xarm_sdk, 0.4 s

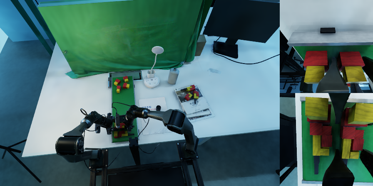R 183 97 55, 0 25 -97, 100 5 2, 46. L 182 171 54, 2 -50 -86, 100 2 1, 52. Camera -173 15 1040, 53 -3 -85, -8 -100 -2
right.set_servo_cartesian([183.2, 96.7, 54.8, 179.1, -14.7, 93.0])
right.set_gripper_position(388)
left.set_servo_cartesian([181.9, 170.9, 54.4, 179.3, 30.2, 90.7])
left.set_gripper_position(443)

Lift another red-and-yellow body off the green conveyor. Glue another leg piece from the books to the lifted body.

right.set_servo_cartesian([182.1, 85.6, 129.0, 179.2, -14.3, 92.8])
right.set_gripper_position(393)
left.set_servo_cartesian([186.6, 192.9, 113.7, 176.9, 29.7, 88.6])
left.set_gripper_position(447)
